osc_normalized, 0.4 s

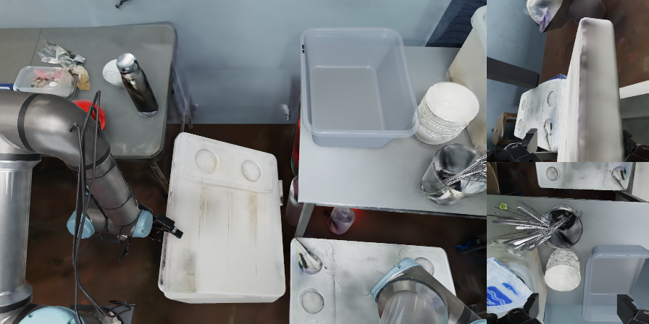R 371 -463 1218, 48 -2 -87, 2 100 -1, 88. L 301 283 606, -37 -76 -54, -5 60 -80, 87. Camera 6 -1 1728, 46 6 -89, 3 -100 -5

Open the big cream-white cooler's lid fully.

[0.000, 0.000, 0.000, 0.000, 0.000, 0.000, -1.00, 0.015, -0.313, 0.335, 0.294, 0.136, -0.090, -1.00]
